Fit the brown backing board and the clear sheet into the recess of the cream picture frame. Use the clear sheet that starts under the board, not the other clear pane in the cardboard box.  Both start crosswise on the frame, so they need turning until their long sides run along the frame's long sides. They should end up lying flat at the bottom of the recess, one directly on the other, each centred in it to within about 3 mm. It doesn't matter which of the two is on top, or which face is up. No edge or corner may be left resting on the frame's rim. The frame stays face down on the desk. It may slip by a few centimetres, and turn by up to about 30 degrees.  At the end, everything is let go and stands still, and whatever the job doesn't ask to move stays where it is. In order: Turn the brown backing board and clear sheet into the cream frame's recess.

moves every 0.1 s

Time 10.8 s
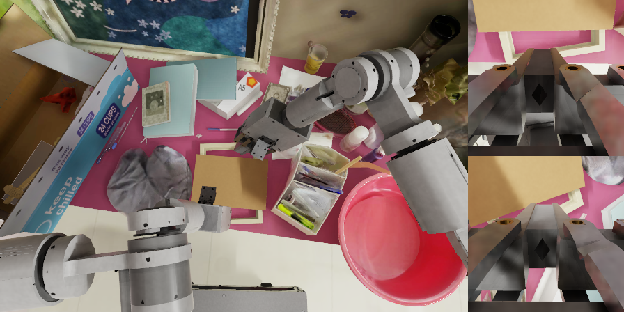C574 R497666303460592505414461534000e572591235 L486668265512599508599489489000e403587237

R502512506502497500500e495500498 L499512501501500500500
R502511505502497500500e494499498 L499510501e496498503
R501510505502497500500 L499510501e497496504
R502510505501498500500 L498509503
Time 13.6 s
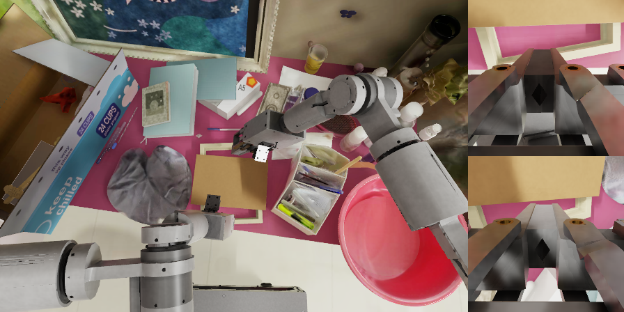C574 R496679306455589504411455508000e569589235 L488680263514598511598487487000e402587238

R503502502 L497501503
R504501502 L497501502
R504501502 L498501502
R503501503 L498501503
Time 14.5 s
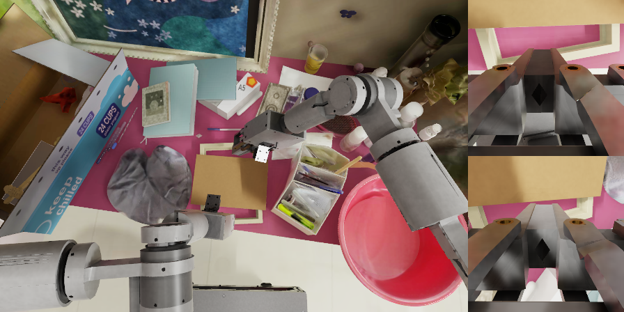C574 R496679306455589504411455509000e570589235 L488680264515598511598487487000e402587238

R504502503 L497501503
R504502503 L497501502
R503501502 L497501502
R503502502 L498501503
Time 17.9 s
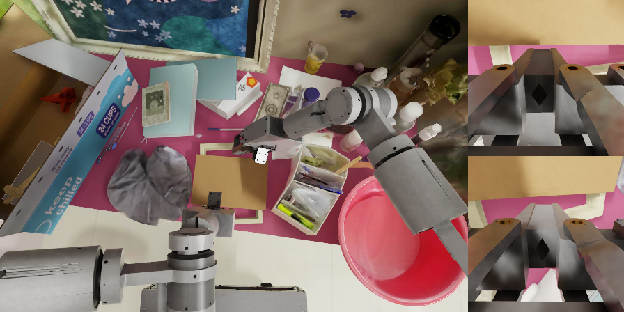C574 R496684308455589508411454506000e571590235 L485686268504598518600498490000e410583237

R502503502 L497502504501499502500
R502502502 L497502503
R502501501 L497501502
R502501502 L497500503
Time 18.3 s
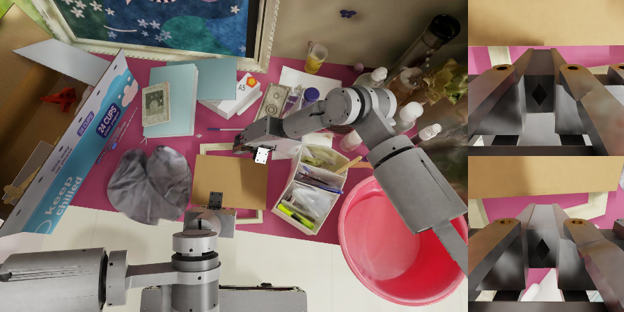C574 R496685308455589508411455506000e571590235 L485686268503598519600499491000e411583236

R502501501 L497500503
R502500501 L497501503
R502501501 L497501503
R502501502 L498500503
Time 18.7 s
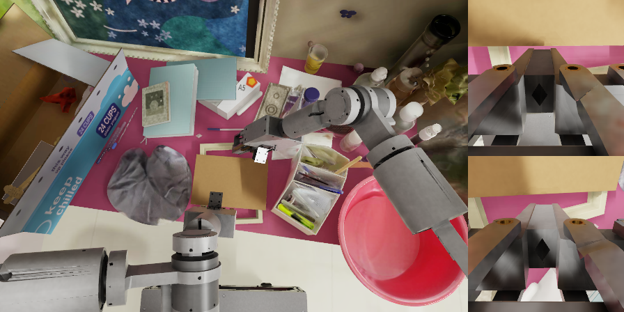C574 R496684308455589509411455506000e571590235 L485686268503598519600499491000e411583236

R502501502 L497500503
R502501502 L497501502
R502501501 L497500503
R502501501 L497500503
R502501502 L497500503
R502501502 L498500502
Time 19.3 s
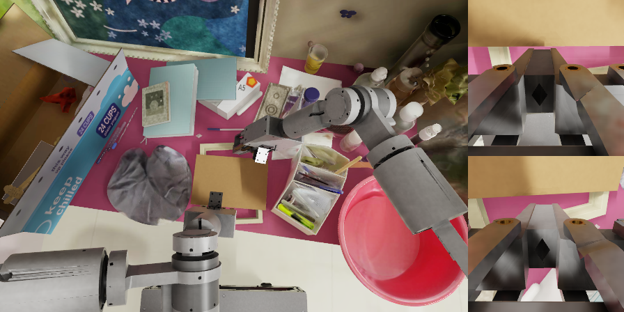C574 R496685308455589508411455506000e571590235 L485686268503598519600499491000e411583236

R502501501 L498501502
R502501501 L498501502
R502501501 L498500502
R502500502 L498500501
R502501502 L498500502
R502501502 L498500502
R502501501 L498500502
R502501501 L498501502
R503501501 L499500502
R502501502 L499500501
R502501502 L498500501
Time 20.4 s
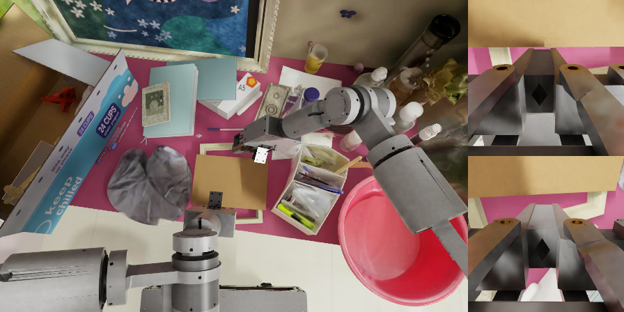C574 R496685308455589508411455506000e571590236 L485686269503598519600499491000e411583236

R502501501 L498500502
R502500501 L498500502
R502501501 L498501501
R502501502 L498501501
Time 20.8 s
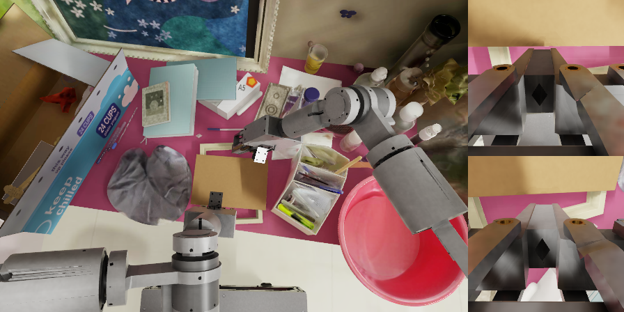C574 R496684308455589509411455505000e571590236 L485686268503598519600499491000e411583236

R502501502 L499500502
R502501501 L499500502
R502501501 L498500502
R502501502 L498500502
R502501502 L498500502
R502501501 L499500501
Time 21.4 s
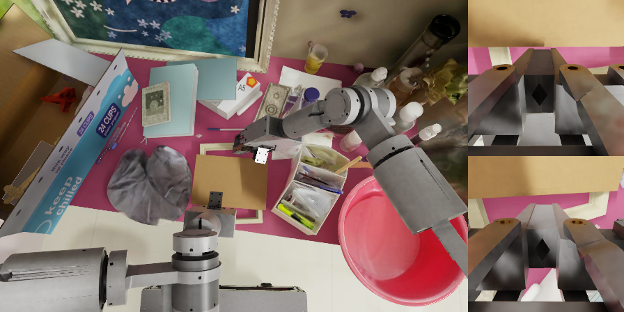C574 R496685308455589508411455506000e571590236 L485686269503598519600499491000e411583236

R502501501 L499500502
R503501502
R503501502
R502500501
hold
R502501502
R502501502
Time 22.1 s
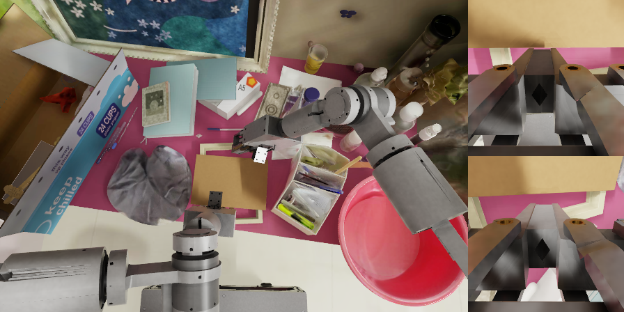C574 R496684308455589509411455506000e571590236 L485686269503598519600499491000e411583237

R502501501
R502501501
R502501502
R502501502
R502500502
R502501501
R502501501
R502502501 L500501499
R501502501 L501502499
R500502500501499500500 L501502500
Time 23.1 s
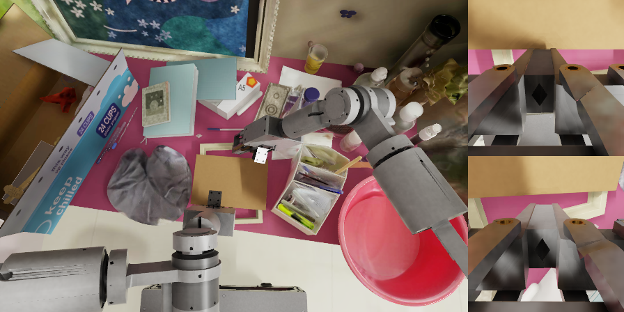C574 R496685308455589509411455506000e571590236 L485687269502598519600500491000e411583236

R501503500 L500502500
R502503501 L501502500
R502503501 L500503500
R502503502 L500503500
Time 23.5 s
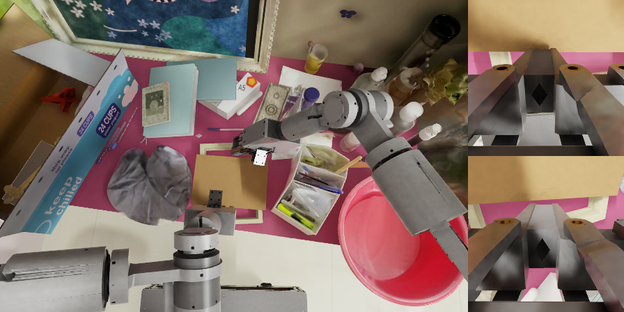C574 R495686307455589508411454505000e571591235 L485687270502598519600499492000e412583236

R502503502 L500502500e502495503
R501503502 L500502500e502494503
R502503501 L500502500
R502503501 L500502500
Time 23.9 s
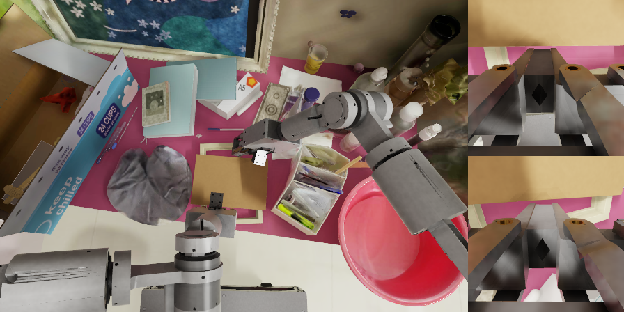C574 R496687307455589508411455505000e571590236 L485689269502598519600500491000e412582236

R502503502 L500502500
R502503502 L501502500
R502503502 L500503500
R502502502
